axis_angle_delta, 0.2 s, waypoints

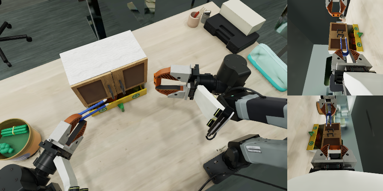R 301 -121 195, 54 84 -4, 7 1 100, 53. L 317 151 147, 60 -80 -3, -5 0 -100, 36. Camera 66 58 659, 41 -21 -89, -46 -89 0

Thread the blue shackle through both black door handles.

right position: -0.2 -0.4 -1.1; rotation: 0.12 0.65 -0.75 2.1; gripper: 3.9
left position: 1.1 -0.3 -0.4; rotation: -0.24 0.47 0.85 3.0; gripper: 2.1
